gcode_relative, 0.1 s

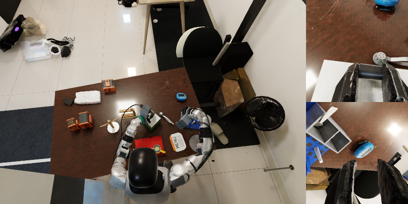R 373 -229 194, 46 23 -86, 62 62 49, 24. L 418 -25 99, 64 -63 -45, -70 -72 1, 28. Camera -32 -31 1135, 46 0 -89, -3 -100 -1

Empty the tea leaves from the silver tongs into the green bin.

T1 G91 G1 X5.6 Y-1.7 Z-1.9 A-3.7 B-0.2 C1.7 S22.8
T2 G91 G1 X0.3 Y-0.8 Z-0.1 A-0.2 B-0.3 C-0.2 S24.4
